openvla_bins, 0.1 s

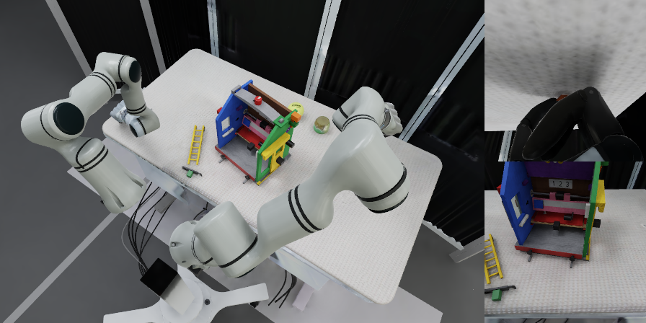R 318 -111 859, -47 -18 86, 87 -23 43, 29, tips -16 96 111, -32 121 134, -29 87 77, -41 86 60, -60 81 54. L -425 -182 1280, 46 -2 89, -73 -57 37, 18, tips 16 95 109, 41 111 136, 36 84 80, 48 85 63, 64 81 53. Camera 976, 0 -55 -83

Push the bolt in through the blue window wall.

127 127 128 128 128 122 104 127 127 130 128 129 128 128 128 128 128 128 128 128 128 128 128 126 125 128 128 128 0 128 128 128 128 128 128 128 128 128 128 128 128 128 128 128
